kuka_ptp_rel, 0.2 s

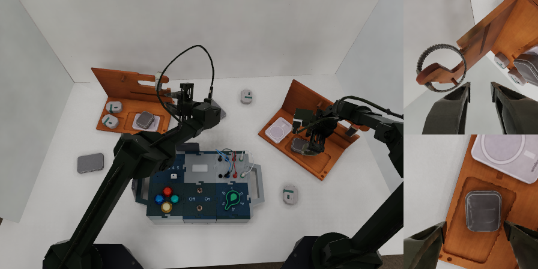R joints -10 19 26 11 43 -85, 359 -352 72, 2 13 -99, 91 -42 -3, 68. L joints -37 56 -23 69 81 3, 524 125 129, 54 77 -34, -65 13 -75, 22. Camera -3 -1 871, 46 0 -89, -3 -100 -2

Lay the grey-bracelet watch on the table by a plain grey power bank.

R: PTP_REL {A1 -0.08, A2 0.42, A3 0.41, A4 0.33, A5 -1.09, A6 -0.09}
L: PTP_REL {A1 -0.12, A2 1.26, A3 -0.77, A4 1.54, A5 -0.19, A6 0.19}
L: GRIP(21.0)
